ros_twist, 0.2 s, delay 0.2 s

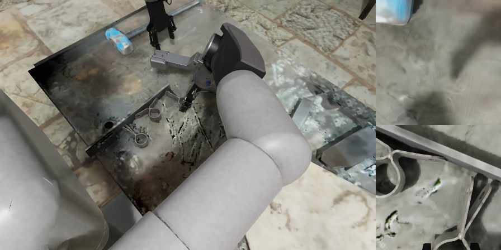R 435 114 28, -16 29 -94, 88 47 0, 36. L 509 295 111, 3 -21 -98, 99 11 0, 60. Camera 129 -237 689, 34 37 -86, 74 -67 0

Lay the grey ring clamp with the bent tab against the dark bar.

right_twist: {linear: {x: 0.003, y: 0.024, z: -0.034}, angular: {x: 0.04, y: 0.04, z: 0.01}}
right_gripper: {position: 0.034}
left_twist: {linear: {x: 0.000, y: 0.000, z: 0.000}, angular: {x: 0.00, y: 0.00, z: 0.00}}
left_gripper: {position: 0.060}
